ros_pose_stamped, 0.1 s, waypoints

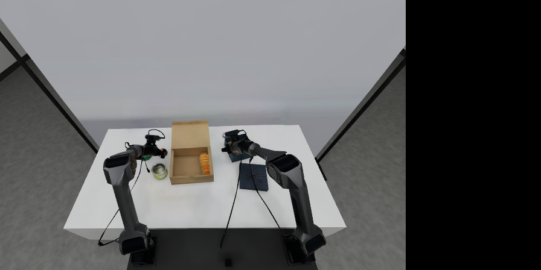R 507 -94 96, 53 14 -83, -26 96 0, 31. L 516 339 65, 57 -22 -79, 35 94 0, 89. Camera -123 48 966, 64 2 -76, 0 -100 -3
right_pose: {position: {x: 0.5071, y: -0.0936, z: 0.0957}, orientation: {x: -0.128, y: 0.949, z: 0.038, w: 0.287}}
right_gripper: {position: 0.0310}
left_pose: {position: {x: 0.5159, y: 0.3386, z: 0.0649}, orientation: {x: 0.170, y: 0.931, z: -0.059, w: 0.316}}
left_gripper: {position: 0.0889}

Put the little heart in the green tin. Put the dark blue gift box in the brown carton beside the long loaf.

right_pose: {position: {x: 0.5070, y: -0.0932, z: 0.0957}, orientation: {x: -0.129, y: 0.949, z: 0.037, w: 0.287}}
right_gripper: {position: 0.0298}
left_pose: {position: {x: 0.5186, y: 0.3405, z: 0.0584}, orientation: {x: 0.166, y: 0.932, z: -0.057, w: 0.316}}
left_gripper: {position: 0.0895}
